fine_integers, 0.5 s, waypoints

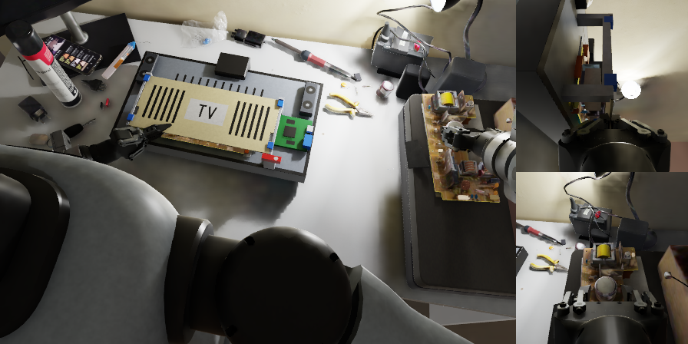R 413 -532 181, 66 6 -75, 10 -99 0, 48. L 365 67 105, 60 -80 -1, 1 0 100, 3. Camera -36 -206 865, 39 7 -92, 17 -99 0
41295,-53158,18055,-29043,-1493,-11001,4850,36478,6712,10530,15159,5106,5031,298

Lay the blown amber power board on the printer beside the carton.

41288,-53180,18069,-29050,-1496,-10993,4908,36480,6712,10495,15155,5106,5032,2162
